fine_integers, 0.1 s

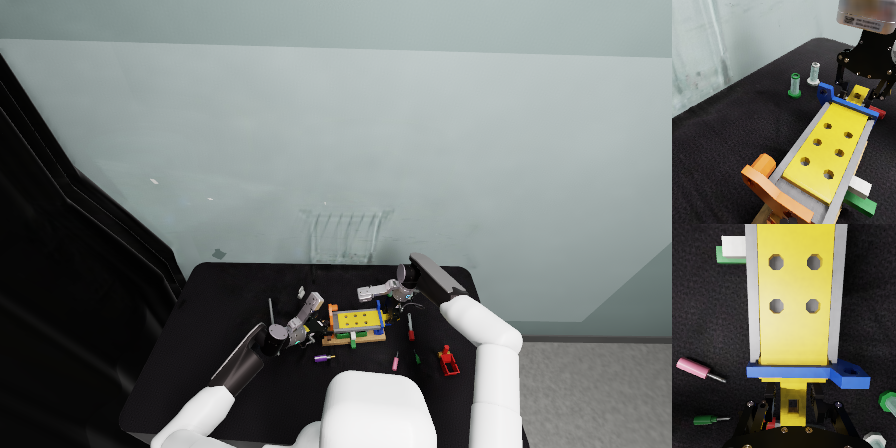R 542 -119 106, -3 19 -98, 99 17 0, 33. L 497 100 102, 57 -58 -58, -72 -70 -1, 0. Camera -79 65 1197, 70 2 -71, 5 -100 3
54153,-11885,10626,-19278,-22842,-1807,3297,49717,9990,10235,23122,-9845,12049,0

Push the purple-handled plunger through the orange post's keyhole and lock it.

54044,-12620,12949,-19325,-22797,-1831,3941,48381,11700,10966,23130,-9915,12023,1500
